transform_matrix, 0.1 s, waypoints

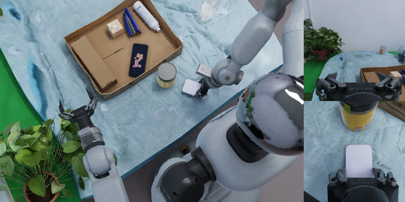R 288 -128 17, 22 15 -97, 56 -83 0, 67. L 485 341 276, 96 -14 -25, -14 -99 1, 102. Camera 7 307 1443, 24 -16 -96, -56 -83 0
right matrix: 0.798 0.563 0.217 0.288 0.544 -0.827 0.145 -0.128 0.261 0.002 -0.965 0.017; gripper: 0.067
left matrix: 0.248 -0.143 0.958 0.485 -0.022 -0.990 -0.142 0.341 0.969 0.014 -0.248 0.276; gripper: 0.102

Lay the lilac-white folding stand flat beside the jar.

right matrix: 0.795 0.568 0.214 0.286 0.545 -0.823 0.157 -0.128 0.266 -0.008 -0.964 0.020; gripper: 0.026
left matrix: 0.247 -0.143 0.958 0.485 -0.023 -0.990 -0.142 0.341 0.969 0.014 -0.248 0.276
